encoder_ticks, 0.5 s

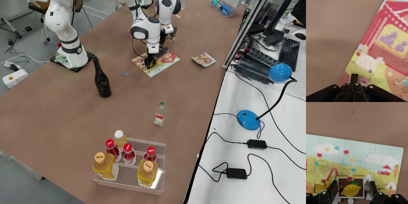R joints 33 26 -7 -130 9 158 34, 480 -294 11, 0 1 -100, -24 -97 -1, 63. L joints -52 56 -2 -72 4 127 -62, 457 -58 15, -1 2 -100, 14 -99 -2, 0. Camera 851 -1140 873, -20 53 -82, 90 44 6
2420,2341,1974,566,2145,3844,2429,63,1459,2685,2025,1223,2093,3495,1342,0

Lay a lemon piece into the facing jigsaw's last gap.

2428,2316,1966,557,2140,3823,2441,23,1459,2690,2026,1208,2094,3520,1342,0
